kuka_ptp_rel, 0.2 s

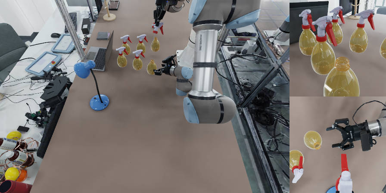R joints 24 -36 120 -96 101 -119, 328 100 409, 19 55 -81, -40 80 45, 17. L joints -4 -92 -98 -178 -56 -24, 305 196 100, 59 -64 -49, -73 -68 0, 87. Camera 368 1117 1009, 3 -58 -82, -100 -3 -1

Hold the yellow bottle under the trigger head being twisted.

R: GRIP(0.2)
L: PTP_REL {A1 -3.16, A2 -8.01, A3 10.22, A4 -1.89, A5 -3.16, A6 -0.54}
L: GRIP(87.1)
